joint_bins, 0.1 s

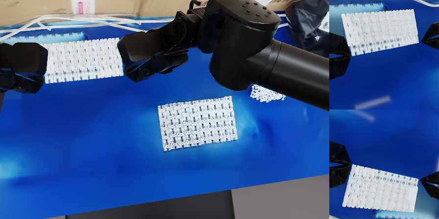R joints -34 -12 71 -76 16 33 53, 333 81 19, -10 41 -91, 97 24 0, 0. L joints -20 54 -51 -77 -9 -7 -56, 330 277 18, -7 -41 -91, -98 19 -1, 0. Camera 173 181 858, 8 -19 -98, -13 -97 18

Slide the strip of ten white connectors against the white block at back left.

128 128 128 128 128 128 128 0 128 128 128 128 128 128 128 0
